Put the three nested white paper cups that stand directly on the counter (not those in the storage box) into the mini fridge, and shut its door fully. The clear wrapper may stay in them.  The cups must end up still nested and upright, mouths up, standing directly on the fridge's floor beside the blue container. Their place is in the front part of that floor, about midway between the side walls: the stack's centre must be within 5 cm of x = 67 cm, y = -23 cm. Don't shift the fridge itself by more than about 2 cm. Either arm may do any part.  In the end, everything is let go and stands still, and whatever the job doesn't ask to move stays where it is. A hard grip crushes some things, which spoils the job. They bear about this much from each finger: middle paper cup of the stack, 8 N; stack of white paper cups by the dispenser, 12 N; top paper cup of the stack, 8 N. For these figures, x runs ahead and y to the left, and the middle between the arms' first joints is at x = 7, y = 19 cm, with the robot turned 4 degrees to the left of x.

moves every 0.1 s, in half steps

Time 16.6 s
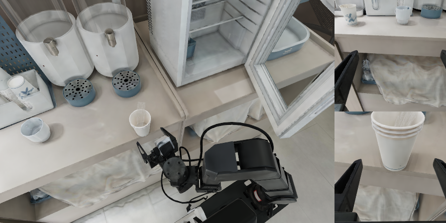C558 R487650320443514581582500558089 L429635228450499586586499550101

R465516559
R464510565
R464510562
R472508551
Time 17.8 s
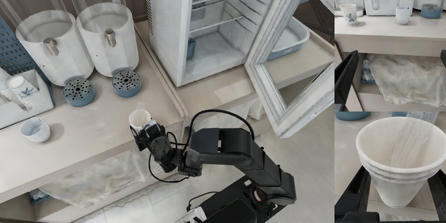C558 R478653334443514581582500557064 L429635228450499586586499550101

hold
R502492501
R502482501
R501458510
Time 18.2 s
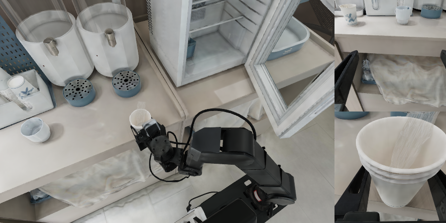C558 R478652335444516581582499557064 L429635228450499586586499550101

R499430518
R502404538502500505500
R502394551
R504430539
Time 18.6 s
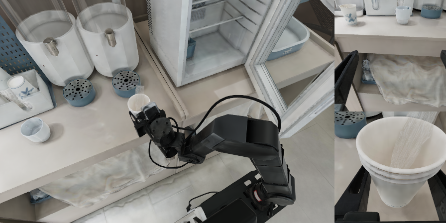C558 R478637342444514581582500557064 L429635228450499586586499550101

R501464514
R499496497
R497502494
R496500495
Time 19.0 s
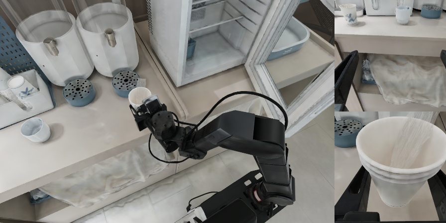C558 R479634344444514582583501556064 L429635228450499586586499550101

R496500495
R497500496
hold
hold
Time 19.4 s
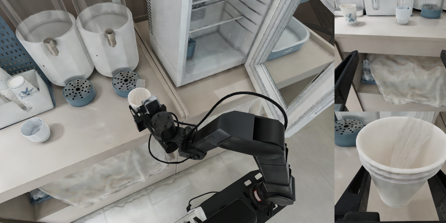C558 R479634343444514582582500557064 L429635228450499586586499550101

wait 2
R528498511500502500500
R555498524499506502500
R563496530499508502500
R568494535501508503500
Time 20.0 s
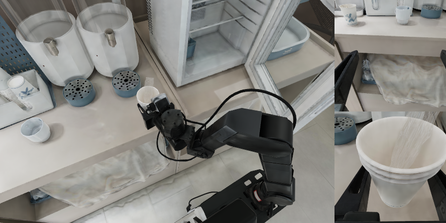C558 R487635346445514582583500555064 L429635228450499586586499550101

R569496531501508503500
R575496534500510500500
R573494533500510500500
R574494536502510501500
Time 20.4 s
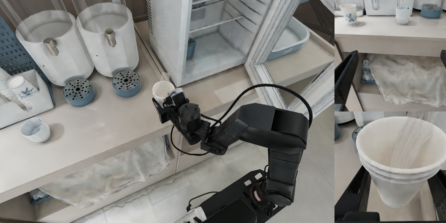C558 R499635352449514585586500551064 L429635228450499586586499550101

R573496533501510503500
R575498534499512502500
R577496535500514500500
R575494534502514501500
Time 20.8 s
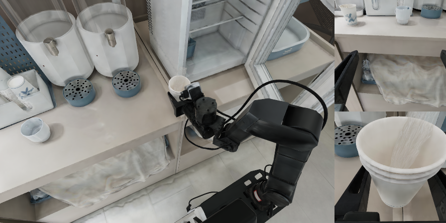C558 R513635358455514588589500545064 L429635228450499586586499550101

R573494533501514503500
R576496532499514502500
R574494532500514500500
R576494532502516501500
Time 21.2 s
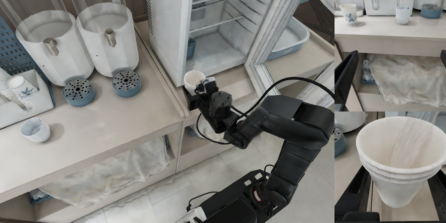C558 R526635364463514592593500538064 L429635228450499586586499550101

R575494534502516501500
R576496532502516501500
R575494534502516501500
R576496537501518503500
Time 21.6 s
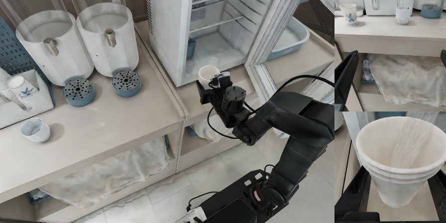C558 R539634370471514595596500529064 L429635228450499586586499550101

R571496537501518503500
R563496544502516501500
R555496553500516500500
R544498565500516500500
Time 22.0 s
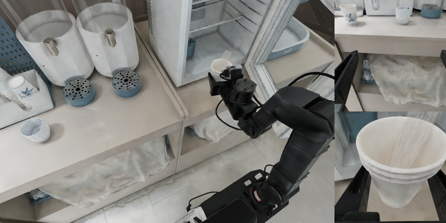C558 R550634378481514597598501519064 L429635228450499586586499550101

R532502570500512500500
R517502578500508500500
R509504580500508500500
R501502578502506501500
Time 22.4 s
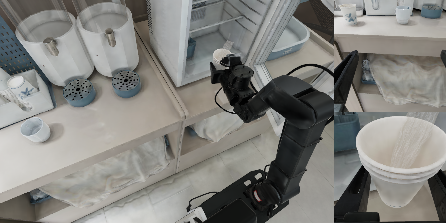C558 R553634392486514598599501514064 L429635228450499586586499550101

R499504577
R498504579500504500500
R498502579
R495504575
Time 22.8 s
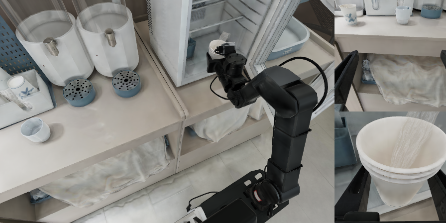C558 R551635407487514598599501513064 L429635228450499586586499550101

R497504567
R501506556
R503504545
R503502536
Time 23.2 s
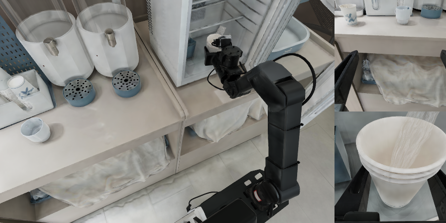C558 R550636416487514598599501513064 L429635228450499586586499550101

R502504529
R503506524
R503506520
R504506518
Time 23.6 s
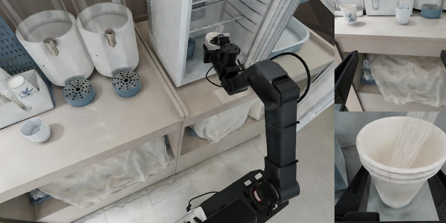C558 R549637420487514598599501513064 L429635228450499586586499550101

R504504514
R506506510
R507512508
R507510508
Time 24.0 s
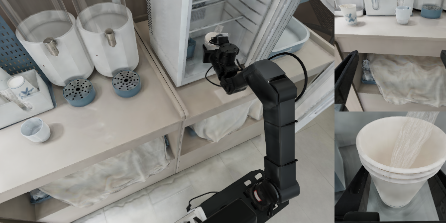C558 R549639422487514598599500513064 L429635228450499586586499550101

R506504506
R505498503
R505498503
R505498503
R505498503
R505498503
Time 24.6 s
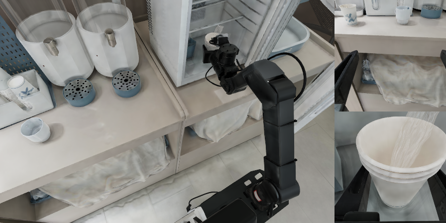C558 R550640422488514598599500512064 L429635228450499586586499550101

R504498502
hold
hold
hold
R500500500500502500528
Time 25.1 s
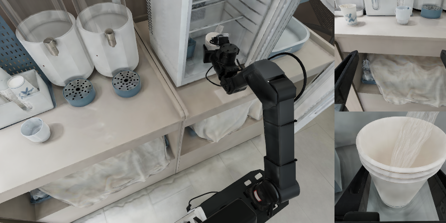C558 R550639423488514598599501512069 L429635228450499586586499550101

R500500500500502500528
R498500499500500500517
hold
hold
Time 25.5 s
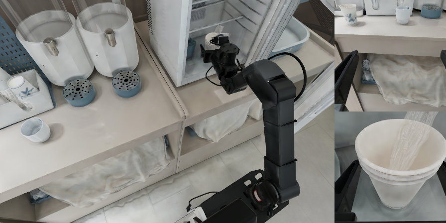C558 R550639423488513598599501512091 L429635228450499586586499550101

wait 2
R503496470
R508492440
R509490434
R504484431502500501510
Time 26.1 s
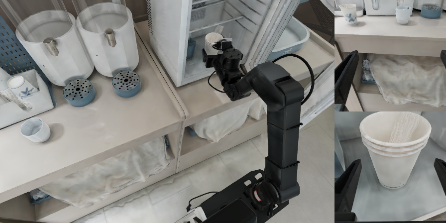C558 R552638414489513598599500511093 L429635228450499586586499550101

R506488426500500500510
R506488423500498500506
R509482425
R511482426502496501500
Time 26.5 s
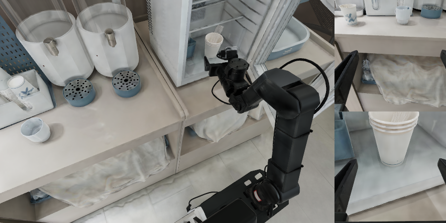C558 R554636400488513598599500512101 L429635228450499586586499550101

R514476425504494502500
R515474426504492500500
R513474430504492500500
R513474430504492500500
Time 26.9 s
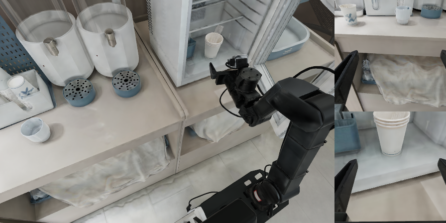C558 R557631386484510598599501516101 L429635228450499586586499550101

R514472428504490500500
R514470428506490501500
R516470429506492501500
R517472427504492500500
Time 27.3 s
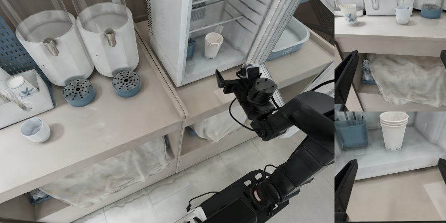C558 R559626373478507597598500522101 L429635228450499586586499550101

R516472429504492502500
R516472429504492502500
R516474429504490500500
R516474429506490501500
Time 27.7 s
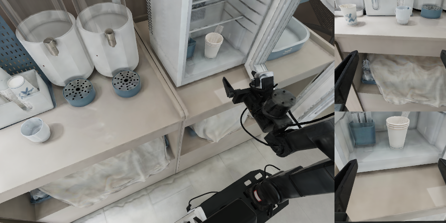C558 R562620360472503596596501528101 L429635228450499586586499550101

R521476429505494503500
R522480427504494502500
R521480429504494500500
R523482428504496500500
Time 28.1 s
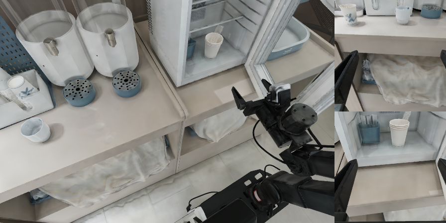C558 R566617347469501595595501531101 L429635228450499586586499550101

R524486427502496501500
R523488428
R525488429504496502500
R528488429
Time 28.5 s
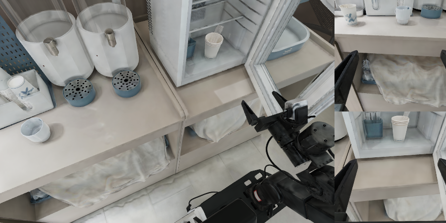C558 R571616333466502594594501534101 L429635228450499586586499550101

R529490431
R531490431
R531494428
R532494429504502500500
